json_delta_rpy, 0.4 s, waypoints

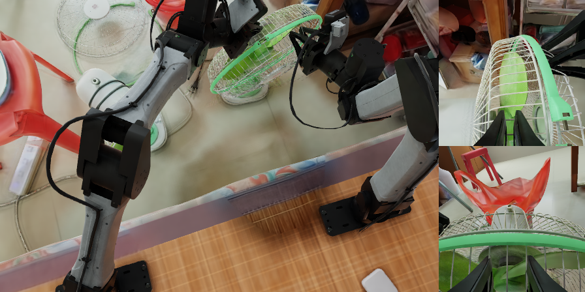R 422 -274 93, 91 36 -19, 31 -92 -26, 29. L 455 -176 115, 19 -86 -48, -98 -21 -1, 9. Camera 46 29 817, 23 -7 -97, -28 -96 0

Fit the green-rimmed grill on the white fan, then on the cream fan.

{"right": {"position": {"x": 1.2, "y": -0.6, "z": 3.0}, "rotation": {"roll": 0.0, "pitch": -1.0, "yaw": 0.2}, "grip": 0.46}, "left": {"position": {"x": -3.3, "y": 3.6, "z": -11.6}, "rotation": {"roll": 1.6, "pitch": 1.4, "yaw": 0.0}, "grip": 0.09}}
